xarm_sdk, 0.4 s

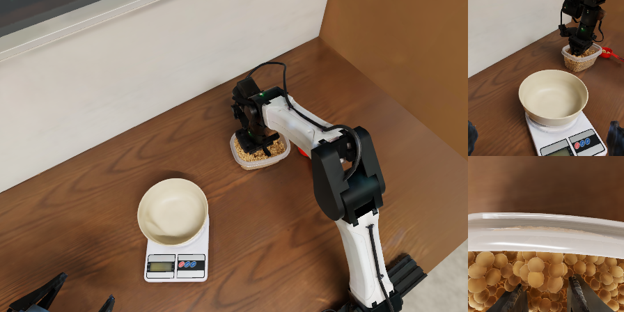R 485 -297 46, 15 -4 -99, -12 -99 2, 25. L 311 173 262, 55 -80 -24, -82 -57 0, 88. Camera 146 -7 792, 40 -27 -88, -55 -84 0
right.set_servo_cartesian([484.8, -296.7, 45.8, 178.9, -9.0, -6.8])
right.set_gripper_position(234)
left.set_servo_cartesian([311.2, 172.8, 262.1, 179.6, -76.2, -55.0])
left.set_gripper_position(830)

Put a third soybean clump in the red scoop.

right.set_servo_cartesian([468.6, -320.1, 21.3, 179.8, -5.5, -7.0])
right.set_gripper_position(243)
left.set_gripper_position(836)
